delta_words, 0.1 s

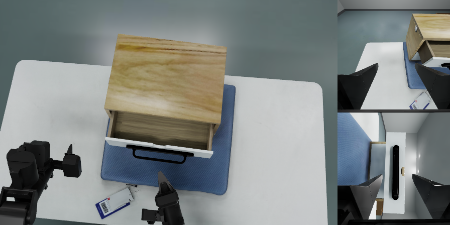R -22 1034 117, -28 3 96, -3 -100 2, 70. L -319 959 192, 8 64 76, 99 0 -10, 86. Camera 1234, 0 96 29, 100 0 0

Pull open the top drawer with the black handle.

done
